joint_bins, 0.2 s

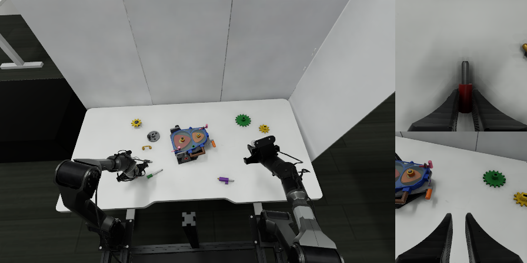R joints -5 53 -25 58 25 -74, 272 -255 209, 79 30 -54, 36 -93 0, 13. L joints -16 96 -32 23 22 -67, 247 267 14, 17 10 -98, 49 -87 0, 13. Camera -154 -43 970, 56 1 -83, -2 -100 -2

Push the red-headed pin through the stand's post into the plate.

129 135 128 120 120 141 33 128 128 128 128 128 128 0
